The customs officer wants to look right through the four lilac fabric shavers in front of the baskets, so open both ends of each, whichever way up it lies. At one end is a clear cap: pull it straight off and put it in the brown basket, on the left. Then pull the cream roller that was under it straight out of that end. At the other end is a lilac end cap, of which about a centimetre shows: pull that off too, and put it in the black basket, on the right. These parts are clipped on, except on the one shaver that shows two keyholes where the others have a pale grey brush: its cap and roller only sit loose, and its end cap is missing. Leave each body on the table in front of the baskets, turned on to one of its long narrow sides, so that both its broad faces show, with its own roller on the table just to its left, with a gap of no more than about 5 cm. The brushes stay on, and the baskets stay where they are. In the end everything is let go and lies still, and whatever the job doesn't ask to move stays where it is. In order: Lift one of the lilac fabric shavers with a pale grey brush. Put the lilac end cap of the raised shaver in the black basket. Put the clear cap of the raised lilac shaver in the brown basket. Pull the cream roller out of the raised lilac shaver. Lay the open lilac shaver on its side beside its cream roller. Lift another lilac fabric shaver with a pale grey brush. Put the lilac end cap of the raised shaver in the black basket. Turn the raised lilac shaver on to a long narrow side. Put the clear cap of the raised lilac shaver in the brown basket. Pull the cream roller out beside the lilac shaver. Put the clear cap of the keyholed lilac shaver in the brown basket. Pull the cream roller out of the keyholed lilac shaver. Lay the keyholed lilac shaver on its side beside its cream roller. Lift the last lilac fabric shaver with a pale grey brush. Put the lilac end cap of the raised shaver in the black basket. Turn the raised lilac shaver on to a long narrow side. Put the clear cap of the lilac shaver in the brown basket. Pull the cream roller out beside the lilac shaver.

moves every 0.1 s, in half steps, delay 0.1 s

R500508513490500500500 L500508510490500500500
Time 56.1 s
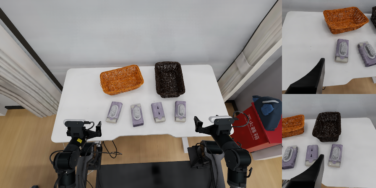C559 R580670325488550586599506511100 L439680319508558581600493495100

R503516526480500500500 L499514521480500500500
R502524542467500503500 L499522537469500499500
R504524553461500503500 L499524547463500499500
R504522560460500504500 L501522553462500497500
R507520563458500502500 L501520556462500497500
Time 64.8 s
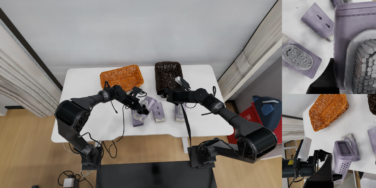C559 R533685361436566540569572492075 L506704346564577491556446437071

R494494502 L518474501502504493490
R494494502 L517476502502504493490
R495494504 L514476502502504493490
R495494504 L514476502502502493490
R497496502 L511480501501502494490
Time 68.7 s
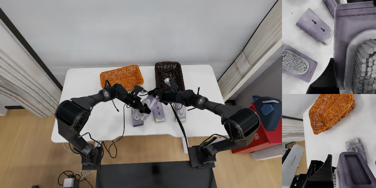C559 R522696367435564541568573494075 L508701347566574490553445435071

R499500498500500500460
R500500500500502500460
R500500500500502500460
R500500500500500500460
R500500500500500500460
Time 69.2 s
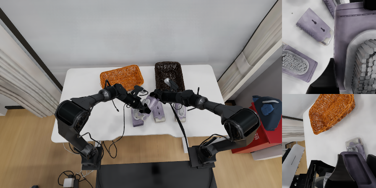C559 R522696367435564541568573494043 L508701347566574490553445436071

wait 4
R512492516
R524486530
R527484535
R530484538 L496504495
R533484538 L494506492
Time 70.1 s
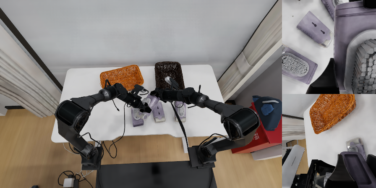C559 R522695368433564538567574494043 L509700348567574492553445435071

R535484541504506499490 L494508492
R538484544506508498490 L493508491
R533486542509508495490 L494510492
R519490524505502496490 L497504502
R514494514 L499500508
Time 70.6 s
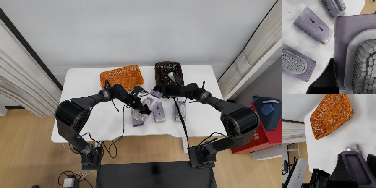C559 R527692375434563542567574493043 L508701345566574489552444435071

R515494516 L502500509
R513496513 L501500507
R508498507 L501500507
R504500502 L501500507
L502500506
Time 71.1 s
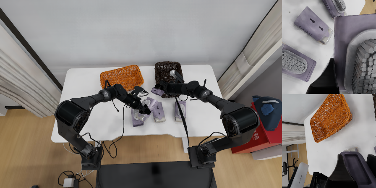C559 R529691377435563543567574493043 L508701345566574489552444435071

L502500506
L501500504
hold
hold
hold
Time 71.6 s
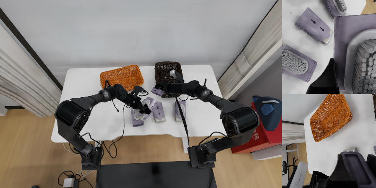C559 R529691377435563542567574493043 L508701346566574490552445435071

hold
R509508518498498491490
R517518535496496482490
R528528555495494471490
R532536564491492463490
